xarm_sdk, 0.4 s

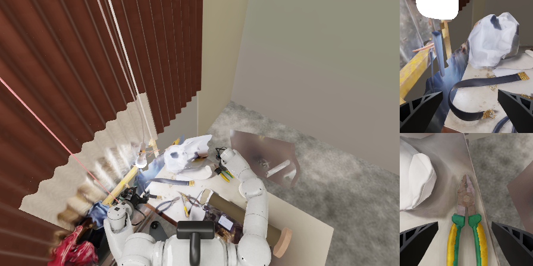R 572 -171 46, 18 10 -98, 68 -73 5, 71. L 360 311 220, 78 -21 -60, -25 -97 2, 80. Camera -86 -9 1432, 57 0 -82, 1 -100 1
right.set_servo_cartesian([572.4, -171.0, 46.5, 177.2, -11.5, 43.9])
right.set_gripper_position(750)
left.set_servo_cartesian([359.7, 311.1, 219.9, 178.1, -53.5, -12.9])
left.set_gripper_position(850)

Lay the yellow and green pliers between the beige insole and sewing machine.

right.set_servo_cartesian([573.1, -172.7, 46.8, 176.5, -11.1, 44.3])
right.set_gripper_position(741)
